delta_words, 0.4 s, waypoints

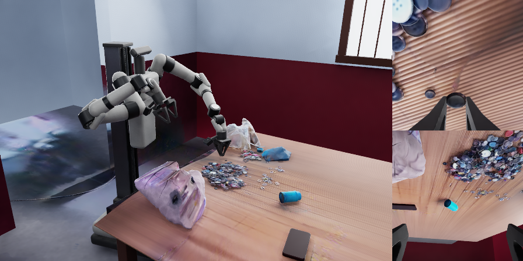R -115 501 1539, 53 83 -19, 32 2 95, 89. L 143 783 1763, 3 100 -5, -52 6 85, 17. Camera 811, 0 34 94, 100 0 0

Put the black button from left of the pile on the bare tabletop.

L right 25 down 8 away 16 tipaway 1 cw 5 tipright 2 close 7
